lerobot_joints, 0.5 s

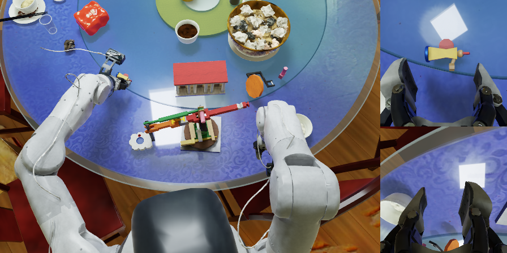R joints -119 95 84 -106 -93 -1 -53, 355 -284 106, -14 -11 -98, 0 99 -11, 47. L joints -8 -59 41 -57 -20 -6 -25, 679 280 64, 61 -17 -77, -39 -91 -12, 84. Camera 58 -22 1139, 36 1 -93, 1 -100 -1
{"right_j1.pos": -118.8, "right_j2.pos": 95.3, "right_j3.pos": 83.8, "right_j4.pos": -106.4, "right_j5.pos": -93.4, "right_j6.pos": -1.1, "right_j7.pos": -52.8, "right_grip.pos": 37, "left_j1.pos": -8.2, "left_j2.pos": -58.7, "left_j3.pos": 40.7, "left_j4.pos": -57.3, "left_j5.pos": -20.3, "left_j6.pos": -5.7, "left_j7.pos": -24.9, "left_grip.pos": 67}

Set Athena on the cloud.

{"right_j1.pos": -118.8, "right_j2.pos": 95.3, "right_j3.pos": 83.8, "right_j4.pos": -106.4, "right_j5.pos": -93.4, "right_j6.pos": -1.1, "right_j7.pos": -52.8, "right_grip.pos": 38, "left_j1.pos": -5.7, "left_j2.pos": -61.6, "left_j3.pos": 40.2, "left_j4.pos": -52.6, "left_j5.pos": -21.2, "left_j6.pos": -7.1, "left_j7.pos": -25.2, "left_grip.pos": 67}
